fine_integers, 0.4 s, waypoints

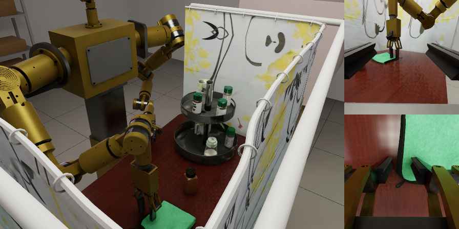R 441 -255 23, 0 1 -100, 100 0 0, 39. L 236 -59 132, 58 -81 10, -81 -59 0, 91. Camera 888 -693 803, -52 68 -52, 79 61 0
44114,-25515,2292,-22164,-22194,-40,3926,23627,-5904,13211,15534,-7948,17246,9100

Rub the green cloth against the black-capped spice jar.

44236,-25674,2092,-22339,-22110,-124,3945,23580,-6006,12938,15558,-7960,17207,9100
